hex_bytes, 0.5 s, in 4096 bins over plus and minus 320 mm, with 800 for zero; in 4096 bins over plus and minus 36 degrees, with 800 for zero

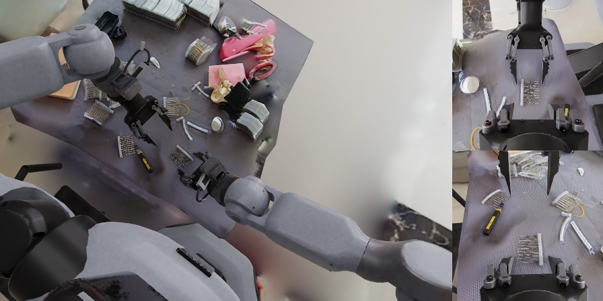R -109 959 242, -52 71 48, 68 0 73, 60. L -167 875 292, 35 88 -32, -66 0 -75, 57. Camera 970, 0 96 28, 100 0 0

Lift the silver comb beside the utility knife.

8007FF7FF80380580BB088008008008008008005D5
